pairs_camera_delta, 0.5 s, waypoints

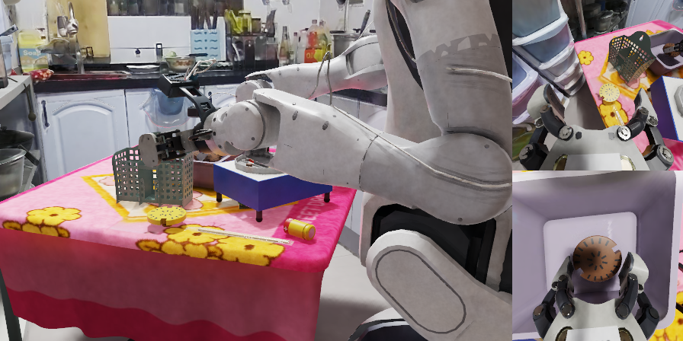R -145 -45 1390, -59 66 46, 40 -26 88, 86. L -170 -46 894, -73 10 67, 65 -21 73, 126. Camera 395, 0 -96 -28

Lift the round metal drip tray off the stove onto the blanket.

R: position x=-2 y=-2 z=-2 rotation rx=+0.0 ry=-0.1 rz=+0.4 grip=+12
